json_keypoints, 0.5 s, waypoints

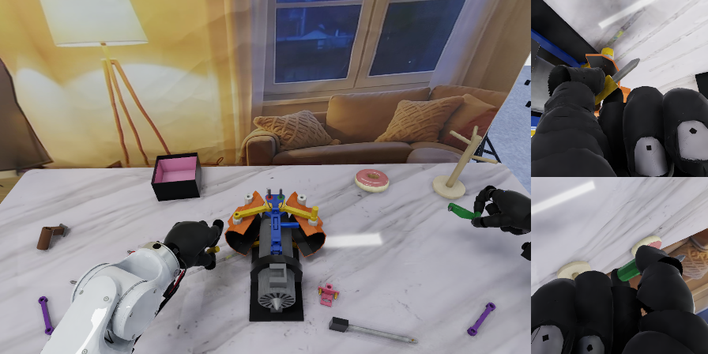R 520 -470 156, 26 58 -77, -80 58 16, 21, tips -54 -113 190, -42 -143 198, -50 -116 104, -25 -109 113, -14 -106 108. L 455 106 125, 21 -50 -84, 98 13 17, 11, tips -14 126 204, -5 133 200, -23 116 122, -2 109 119, 11 106 111. Camera 88 -19 703, 71 2 -70, 1 -100 -2
{"right": {"points": [488.6, -538.8, 249.0, 536.6, -481.5, 153.0, 504.0, -457.6, 159.6], "thumb": [-53.6, -113.3, 190.0], "index": [-42.3, -143.3, 198.1], "middle": [-49.8, -115.8, 103.7], "ring": [-25.4, -108.6, 112.9], "little": [-14.0, -106.4, 107.5]}, "left": {"points": [430.3, 166.2, 226.3, 470.2, 108.1, 128.0, 440.4, 104.1, 122.9], "thumb": [-14.0, 126.3, 204.2], "index": [-4.9, 133.1, 199.7], "middle": [-23.3, 116.2, 121.6], "ring": [-2.4, 109.3, 119.1], "little": [11.2, 105.9, 111.3]}}

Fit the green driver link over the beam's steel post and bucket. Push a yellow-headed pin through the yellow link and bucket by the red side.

{"right": {"points": [488.8, -461.6, 294.8, 495.5, -364.7, 223.6, 475.9, -362.8, 227.2], "ring": [-25.4, -108.7, 112.8]}, "left": {"points": [440.0, 190.3, 236.8, 493.6, 95.4, 185.6, 475.0, 88.2, 183.4], "thumb": [-14.1, 126.2, 204.2]}}
